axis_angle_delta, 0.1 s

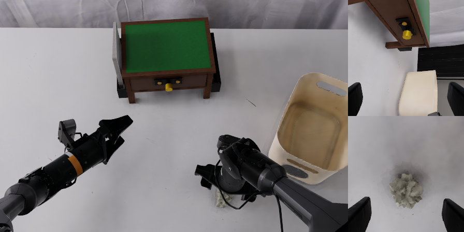R 249 -115 69, 0 -1 -100, -31 -95 1, 75. L 358 137 159, 69 -66 -29, 10 -31 95, 90. Camera -9 8 972, 45 1 -89, 2 -100 0

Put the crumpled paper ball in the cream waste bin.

right position: -0.1 0.1 -0.7; rotation: 0.49 0.06 0.87 0.1; gripper: 7.6
left position: 0.0 0.0 0.0; rotation: 0.17 -0.24 -0.95 0.1; gripper: 9.1
